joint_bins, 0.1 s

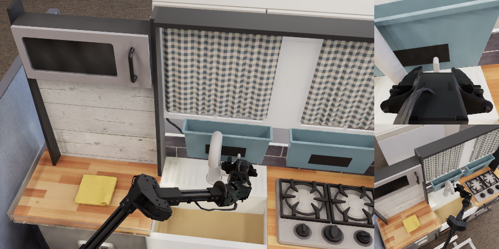R joints -58 45 -19 -102 -57 85, 381 -355 100, 90 7 -44, 0 -99 -17, 40. Camera -368 -301 988, 70 8 -71, 12 -99 0

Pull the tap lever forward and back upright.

130 129 121 115 127 143 202
